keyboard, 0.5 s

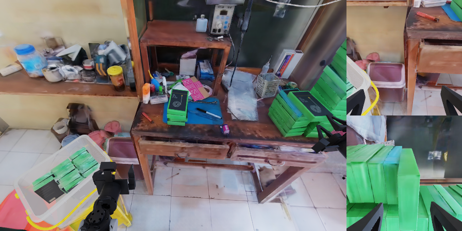R 558 466 405, -14 0 99, 1 -100 0, 57. L -193 603 293, -1 34 94, 100 0 1, 89. Base. Camera 629, 1 73 68, 100 -1 0

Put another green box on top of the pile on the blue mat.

R> a8 r6 w35 i1 x5
